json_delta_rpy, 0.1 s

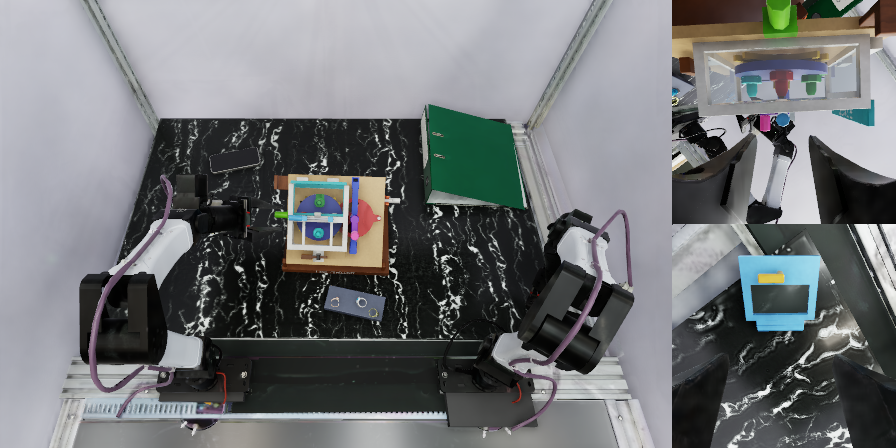R 155 -454 68, -26 -35 -90, -83 55 3, 85. L 309 156 176, 40 -73 -55, 79 -2 61, 44. Camera -178 10 968, 51 1 -86, 0 -100 -1

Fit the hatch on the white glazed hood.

{"right": {"position": {"x": -1.7, "y": -0.7, "z": -2.3}, "rotation": {"roll": -0.3, "pitch": 0.1, "yaw": -0.1}}}
